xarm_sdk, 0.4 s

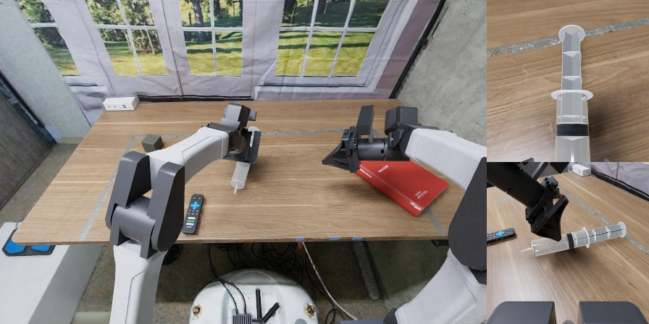R 422 -219 146, 46 80 -39, 86 -51 -3, 0. L 518 26 76, 66 -18 -73, -27 -96 0, 74. Camera -15 34 624, 69 -2 -72, -5 -100 -2
right.set_servo_cartesian([422.1, -219.0, 146.5, -176.1, -66.7, 56.0])
right.set_gripper_position(0)
left.set_servo_cartesian([518.4, 26.1, 76.5, -179.8, -43.4, -15.8])
left.set_gripper_position(850)

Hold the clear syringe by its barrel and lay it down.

left.set_servo_cartesian([543.1, 13.2, 48.4, -179.9, -43.0, -16.1])
